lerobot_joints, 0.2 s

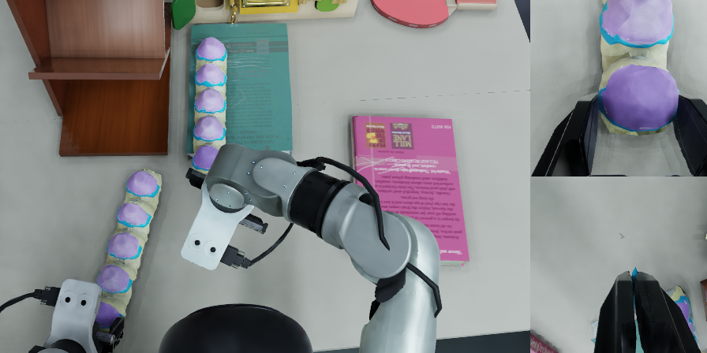R joints -118 -30 109 19 24 -11 60, 312 12 97, 9 12 -99, 39 91 14, 3. L joints 14 48 16 -51 -81 67 31, 194 177 22, 60 -17 -78, -23 -97 4, 45. Camera 17 -2 854, 42 -5 -91, -3 -100 5
{"right_j1.pos": -118.1, "right_j2.pos": -30.3, "right_j3.pos": 109.0, "right_j4.pos": 18.5, "right_j5.pos": 24.1, "right_j6.pos": -11.2, "right_j7.pos": 59.5, "right_grip.pos": 4, "left_j1.pos": 13.9, "left_j2.pos": 47.5, "left_j3.pos": 16.0, "left_j4.pos": -50.7, "left_j5.pos": -81.4, "left_j6.pos": 67.4, "left_j7.pos": 30.8, "left_grip.pos": 55}

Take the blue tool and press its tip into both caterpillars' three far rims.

{"right_j1.pos": -118.8, "right_j2.pos": -33.3, "right_j3.pos": 110.0, "right_j4.pos": 20.3, "right_j5.pos": 16.1, "right_j6.pos": -25.9, "right_j7.pos": 59.6, "right_grip.pos": 0, "left_j1.pos": 15.3, "left_j2.pos": 48.6, "left_j3.pos": 18.2, "left_j4.pos": -46.4, "left_j5.pos": -71.6, "left_j6.pos": 64.1, "left_j7.pos": 20.8, "left_grip.pos": 48}
